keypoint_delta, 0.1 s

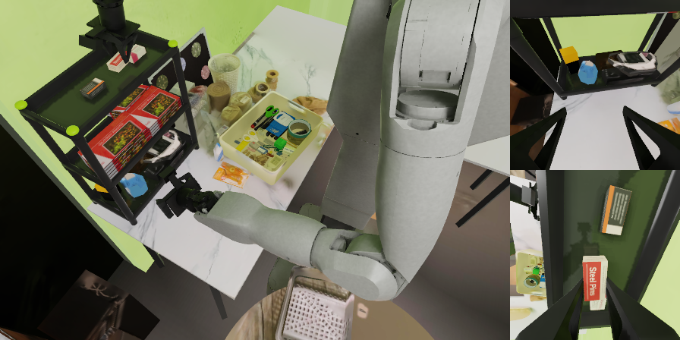R -351 534 737, -14 99 -5, -94 -12 33, 31. L -263 875 533, -68 51 53, 61 -1 79, 89. Camera 1022, 0 82 58, 100 0 0

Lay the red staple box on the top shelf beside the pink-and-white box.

R478514508492498500511501494 L500500500503500504497500497
